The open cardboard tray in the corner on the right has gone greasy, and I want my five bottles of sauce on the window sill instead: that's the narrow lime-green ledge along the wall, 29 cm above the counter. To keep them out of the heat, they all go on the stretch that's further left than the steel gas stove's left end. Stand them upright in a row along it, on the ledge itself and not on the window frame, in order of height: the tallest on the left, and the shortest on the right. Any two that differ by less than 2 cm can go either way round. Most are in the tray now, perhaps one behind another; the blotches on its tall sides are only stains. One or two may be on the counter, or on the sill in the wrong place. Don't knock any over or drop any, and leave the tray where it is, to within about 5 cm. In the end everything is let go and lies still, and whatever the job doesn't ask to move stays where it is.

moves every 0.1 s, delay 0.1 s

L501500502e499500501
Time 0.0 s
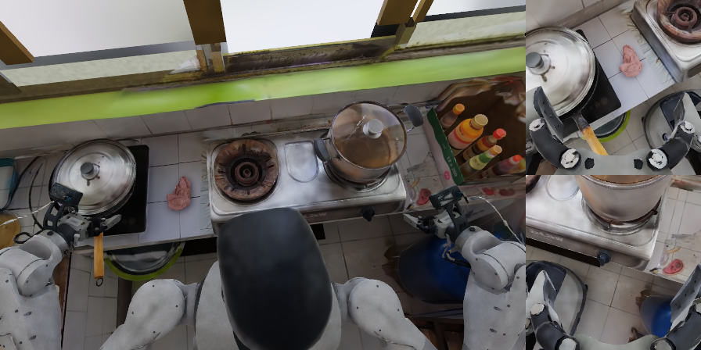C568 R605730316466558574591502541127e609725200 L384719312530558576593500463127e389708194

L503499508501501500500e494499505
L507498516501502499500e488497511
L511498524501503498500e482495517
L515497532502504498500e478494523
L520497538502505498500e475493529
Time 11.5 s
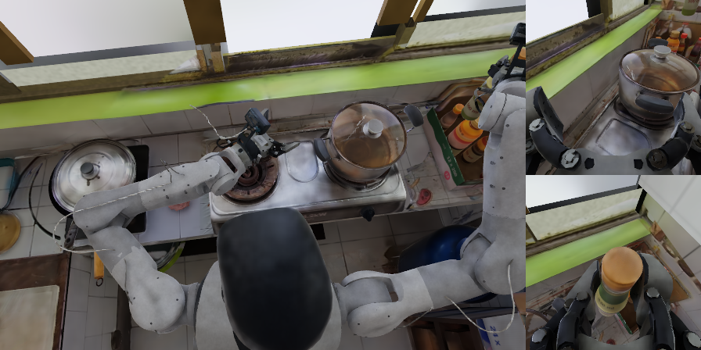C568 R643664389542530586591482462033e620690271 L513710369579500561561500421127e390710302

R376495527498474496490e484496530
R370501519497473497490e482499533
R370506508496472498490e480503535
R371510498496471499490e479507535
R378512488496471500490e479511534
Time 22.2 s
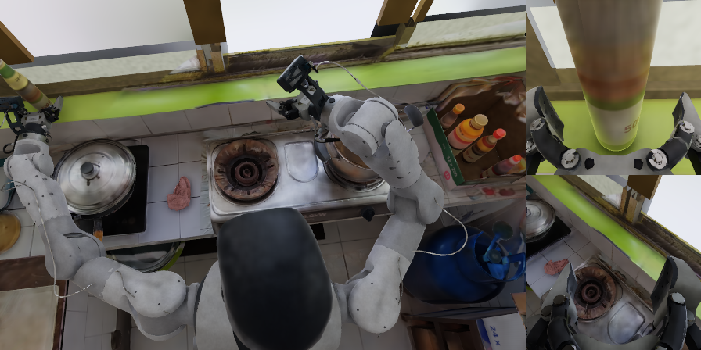C568 R503669370429534562563491577084e593708311 L318719403488500599599500512125e372720276

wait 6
L502492498500501501500e498496497
L505471494500503503500e493486489
L511449486499505504500e488474479
L516440476497506505500e485467467
L519450466494506504500e486464457
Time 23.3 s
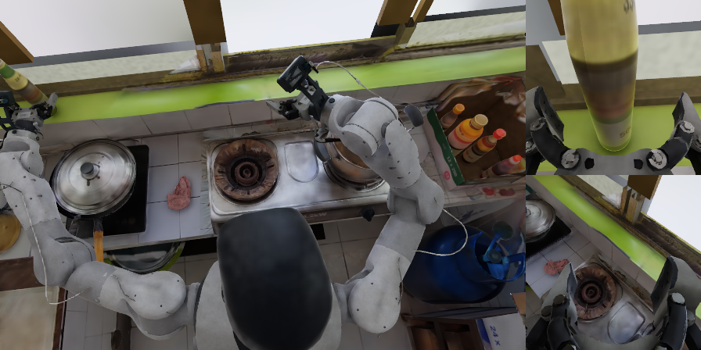C568 R503669370429534562563491577084e593708311 L320706398493502600600503507125e369714270

L519469457492505501500e490467450
L517491452489504498500e494474447
L515508453489503496500e499481451
L512515460491502495500e501489459
L508514474493502496500e502495474
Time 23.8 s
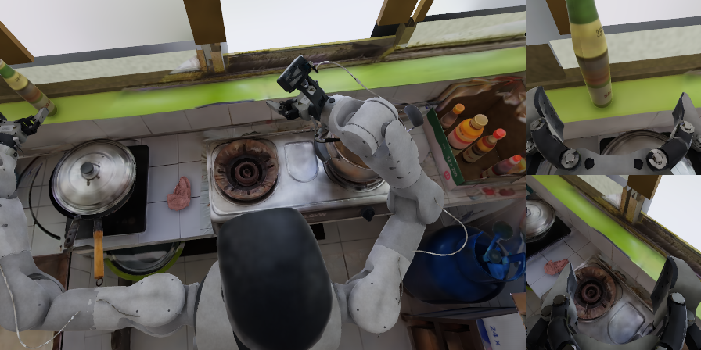C568 R503669370429534562563491577084e593708311 L328697376501517599600500499125e365701248

L505506489497501498500e501499490
L503500498
hold
hold
hold
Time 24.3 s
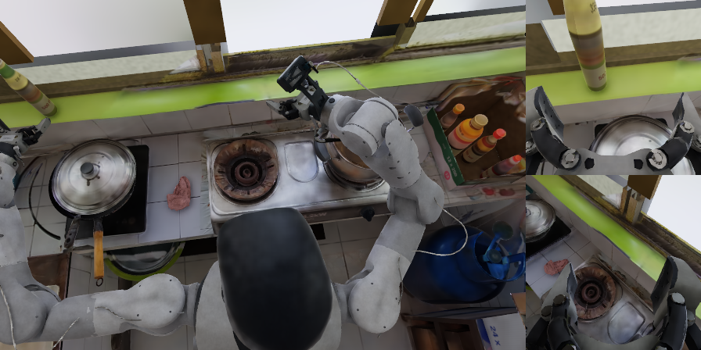C568 R503669370429534562563491577084e593708311 L329700371502521598600498498125e365700242

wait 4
L506501505501501499500e500501502
L526501520504505497500e499503509
L556501540506510494500e498506521
L588499554508516491500e499507532
L617493560510520490500e501506541
L641489557510522489500e505502549
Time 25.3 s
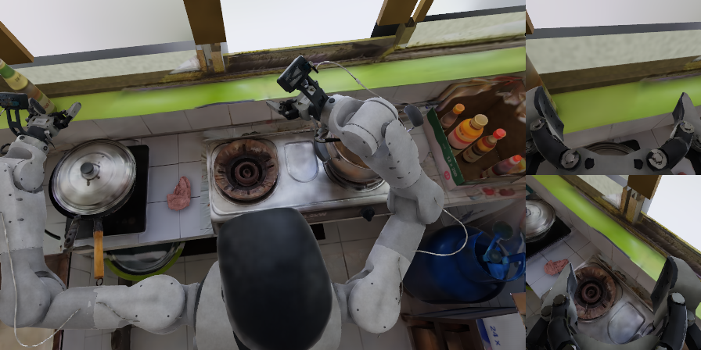C568 R503669370429534562563491577084e593708311 L356699389519510598598488482125e365702252

L663484547510525489500e510495554
L602490523505516495500e508494533
L607490510504516496500e511489534
L641484503506518494500e519480545
L616493496503517498500e516484534
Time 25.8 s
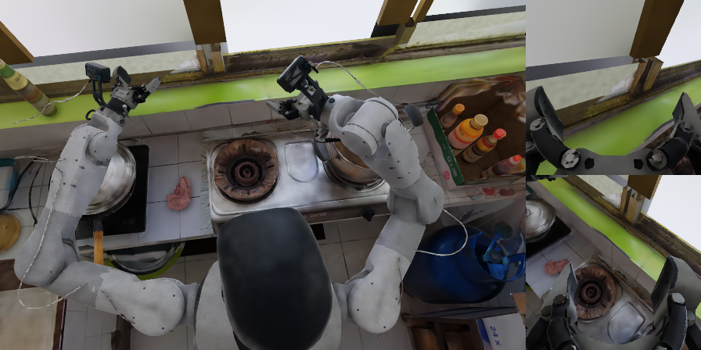C568 R503669370429534562563491577084e593708311 L420691404549491587584477450126e370699272

L605497484502515500500e519479530
L623500474503515500500e530468537
L600504473502514503500e523476527
L578512469501511505500e524473520
L585519461502510506500e535462522
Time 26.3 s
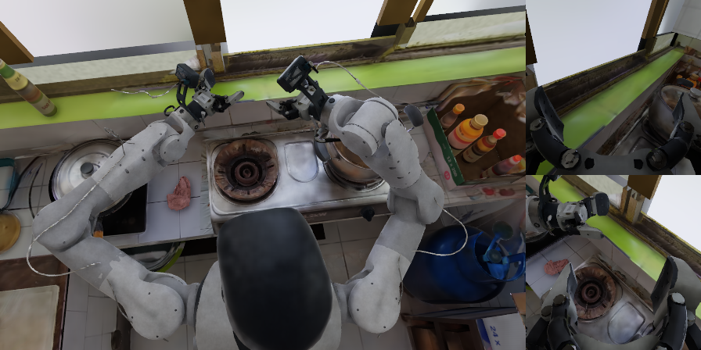C568 R503669370429534562563491577084e593708311 L475691395569487571568480430126e383686289

L595531445502512511500e544454521
L564535453503507512500e541458511
L541534462504505512500e538463505
L525530471503502512500e532469500
L513522480503500510500e524477498
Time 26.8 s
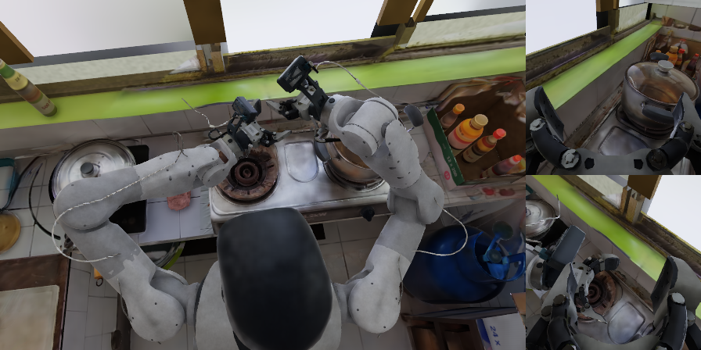C568 R503669370429534562563491577084e593708311 L507703374579495561561493421126e400669296

L506512488502501505500e514487498
L502506495e506495499
L500501499
hold
hold
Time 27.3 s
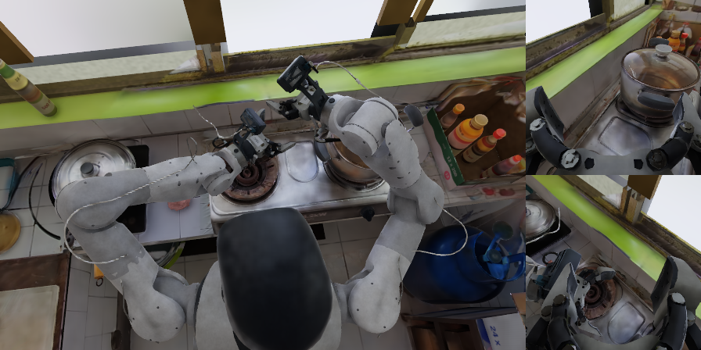C568 R503669370429534562563491577084e593708310 L510709369579500561561500421126e406662295

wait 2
R503502505499502501500e502500499
R513509520497506501500e507500496
R529519541494513502500e514499492
R550528560492520503500e521498487
R573538572491525503500e526499482
R600547578491531504500e529500478
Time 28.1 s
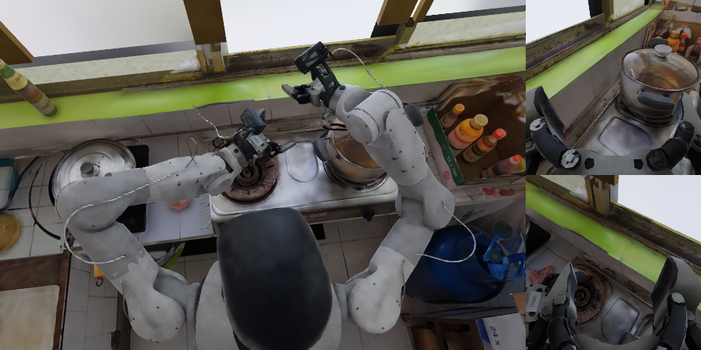C568 R514675385439536571575498566084e598708307 L510709369580500561561500420126e406662295

R627556575491536504500e531501474
R653564563492540503500e531502471
R598540533495525501500e518501482
R607542519496525500500e517502481
R648553512497534500500e522504473
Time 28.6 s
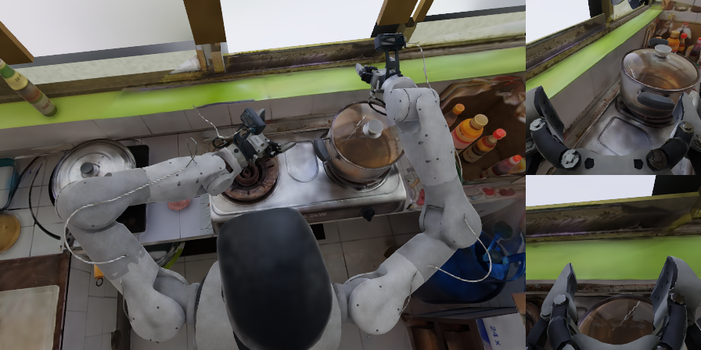C568 R574702416484545588599510513084e611709295 L510709369580500561561500420126e406662295

R619545503496526500500e517504479
R610541487496524498500e514504480
R634547473497530497500e515505476
R606539474497523498500e512506480
R586533468497519497500e509505483
